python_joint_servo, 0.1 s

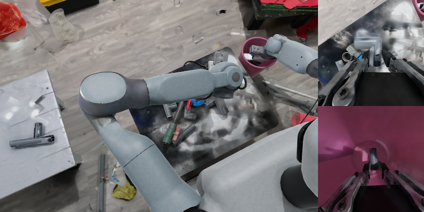R joints -23 41 -37 39 10 -11 -46, 460 -533 39, 14 4 -99, 82 -57 9, 24. L joints 149 78 -105 -110 -151 15 -68, 377 -117 376, 30 -17 -94, -50 -86 0, 32. Camera 132 226 1215, 28 -13 -95, -44 -90 0
right.servo_j([-0.406, 0.718, -0.642, 0.685, 0.172, -0.194, -0.796])
right.gripper.move(0.024)
left.servo_j([2.609, 1.353, -1.825, -1.926, -2.638, 0.256, -1.186])
left.gripper.move(0.032)

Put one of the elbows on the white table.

right.servo_j([-0.406, 0.718, -0.642, 0.685, 0.171, -0.194, -0.796])
right.gripper.move(0.013)
left.servo_j([2.607, 1.348, -1.847, -1.931, -2.648, 0.267, -1.206])
left.gripper.move(0.020)
